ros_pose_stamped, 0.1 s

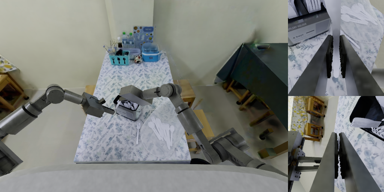R 577 135 242, 33 73 -60, 15 -67 -73, 2. L 522 192 193, 15 -66 -73, -81 -51 30, 8. Base. Head 0 49. Camera 61 2 868, 66 0 -76, 0 -100 0
right_pose: {position: {x: 0.5765, y: 0.1348, z: 0.2418}, orientation: {x: -0.895, y: -0.001, z: -0.185, w: 0.407}}
right_gripper: {position: 0.0015}
left_pose: {position: {x: 0.5216, y: 0.1917, z: 0.1933}, orientation: {x: 0.838, y: -0.406, z: 0.226, w: 0.286}}
left_gripper: {position: 0.0077}
base: {forward: 0.0000, left: 0.0000, turn_left: 0.000}
head: {pan: 0.000, tilt: 0.850}

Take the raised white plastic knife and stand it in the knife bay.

right_pose: {position: {x: 0.5772, y: 0.1349, z: 0.2423}, orientation: {x: -0.894, y: -0.002, z: -0.186, w: 0.407}}
right_gripper: {position: 0.0000}
left_pose: {position: {x: 0.5211, y: 0.1906, z: 0.1946}, orientation: {x: 0.839, y: -0.405, z: 0.228, w: 0.283}}
left_gripper: {position: 0.0000}
head: {pan: 0.000, tilt: 0.847}
